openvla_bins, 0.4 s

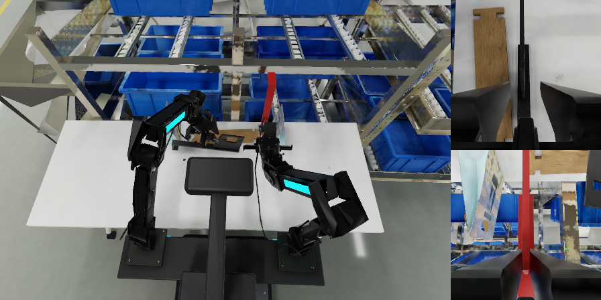R 152 -51 954, 4 -57 82, -100 -2 3, 5. L -35 -54 1028, 52 42 74, -6 89 -46, 35. Camera 1004, -1 -46 -89

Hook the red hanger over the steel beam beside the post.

128 128 128 128 128 128 0 135 134 138 128 128 128 103
